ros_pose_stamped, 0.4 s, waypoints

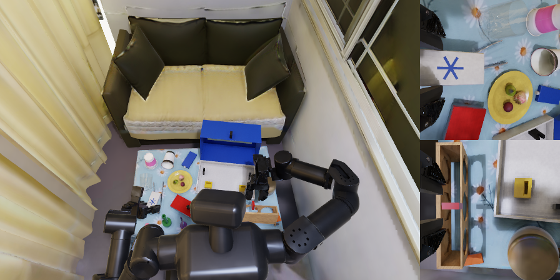R 296 -209 160, -22 2 -97, -9 -100 0, 35. L 314 326 81, 49 -26 -83, -30 -95 12, 52. Camera -143 45 1392, 54 -3 -84, -5 -100 1
right_pose: {position: {x: 0.2960, y: -0.2094, z: 0.1601}, orientation: {x: -0.992, y: 0.047, z: 0.113, w: 0.004}}
right_gripper: {position: 0.0350}
left_pose: {position: {x: 0.3139, y: 0.3260, z: 0.0809}, orientation: {x: 0.948, y: -0.131, z: 0.272, w: 0.099}}
left_gripper: {position: 0.0518}

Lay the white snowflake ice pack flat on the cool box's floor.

right_pose: {position: {x: 0.2959, y: -0.2096, z: 0.1601}, orientation: {x: -0.992, y: 0.047, z: 0.113, w: 0.004}}
right_gripper: {position: 0.0358}
left_pose: {position: {x: 0.3611, y: 0.2016, z: 0.1190}, orientation: {x: 0.875, y: -0.288, z: 0.310, w: 0.235}}
left_gripper: {position: 0.0371}
